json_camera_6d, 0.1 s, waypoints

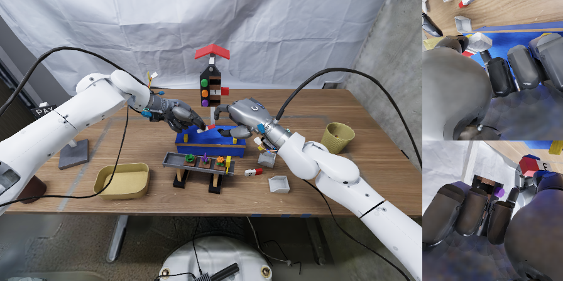R 24 -53 629, -48 15 86, 21 98 -6, 28, tips -69 -146 219, -68 -182 220, -31 -144 124, -10 -148 122, 4 -150 110. L -26 -40 663, 74 67 6, -6 -2 100, 21, tips -48 146 224, -48 177 225, -23 143 133, -4 147 129, 10 155 118. Camera 612, -1 -69 -73
{"right": {"position": [0.024, -0.053, 0.629], "rotation": [0.850, -0.151, 0.504, 0.207, 0.977, -0.056], "gripper": 0.028, "thumb": [-0.069, -0.146, 0.219], "index": [-0.068, -0.182, 0.220], "middle": [-0.031, -0.144, 0.124], "ring": [-0.010, -0.148, 0.122], "little": [0.004, -0.150, 0.110]}, "left": {"position": [-0.026, -0.040, 0.663], "rotation": [-0.671, 0.741, -0.022, -0.059, -0.023, 0.998], "gripper": 0.021, "thumb": [-0.048, 0.146, 0.224], "index": [-0.048, 0.177, 0.225], "middle": [-0.023, 0.143, 0.133], "ring": [-0.004, 0.147, 0.129], "little": [0.010, 0.155, 0.118]}}

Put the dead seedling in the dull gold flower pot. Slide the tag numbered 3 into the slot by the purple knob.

{"right": {"position": [0.016, -0.052, 0.635], "rotation": [0.849, -0.151, 0.507, 0.208, 0.977, -0.056], "gripper": 0.030, "thumb": [-0.069, -0.147, 0.219], "index": [-0.068, -0.182, 0.220], "middle": [-0.031, -0.144, 0.124], "ring": [-0.010, -0.148, 0.122], "little": [0.004, -0.150, 0.110]}, "left": {"position": [-0.026, -0.040, 0.662], "rotation": [-0.670, 0.742, -0.020, -0.053, -0.021, 0.998], "gripper": 0.000, "thumb": [-0.048, 0.146, 0.224], "index": [-0.048, 0.176, 0.225], "middle": [-0.023, 0.143, 0.133], "ring": [-0.004, 0.147, 0.129], "little": [0.010, 0.155, 0.118]}}
